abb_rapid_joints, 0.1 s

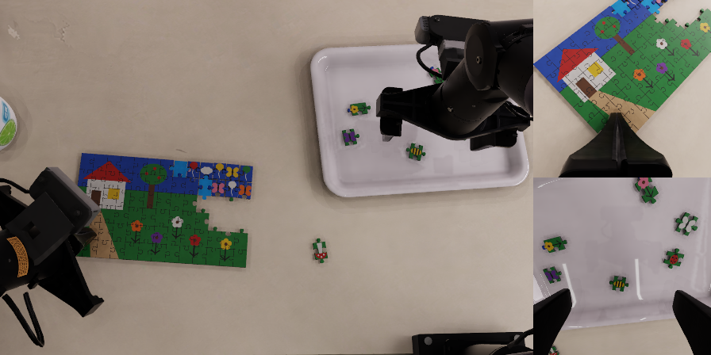R joints 10 105 -51 1 46 11, 282 -259 56, -1 0 -100, -6 -100 0, 99. L joints -50 84 -8 0 -14 0, 150 136 15, 34 -41 -85, -74 -67 3, 0. Camera -6 4 836, 28 -9 -96, 2 -100 9
T_ROB_R: MoveAbsJ [9.9,104.5,-51.1,0.8,45.6,10.5], vmax, fine, tool0;
T_ROB_R: g_MoveTo 99.4;
T_ROB_L: MoveAbsJ [-50.2,84.1,-7.5,0.2,-13.5,-0.4], vmax, fine, tool0;
T_ROB_L: g_MoveTo 0.0;

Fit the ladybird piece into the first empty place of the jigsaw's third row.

T_ROB_R: MoveAbsJ [5.2,105.6,-53.0,-0.3,46.3,6.1], vmax, fine, tool0;
T_ROB_R: g_MoveTo 99.5;
T_ROB_L: MoveAbsJ [-50.0,84.3,-7.3,0.4,-12.5,-0.5], vmax, fine, tool0;
